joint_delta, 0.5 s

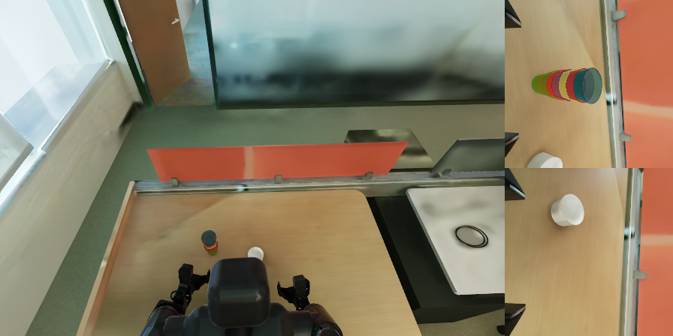R joints 61 -10 -2 -142 -6 26 4, 258 -224 172, 81 13 -58, 15 -99 -1, 107. L joints 47 17 1 -140 13 34 0, 326 208 188, 83 -19 -52, -22 -98 1, 107. Camera -94 -27 1415, 64 -3 -77, -4 -100 1

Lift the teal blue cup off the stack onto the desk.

L378538470545540524511500
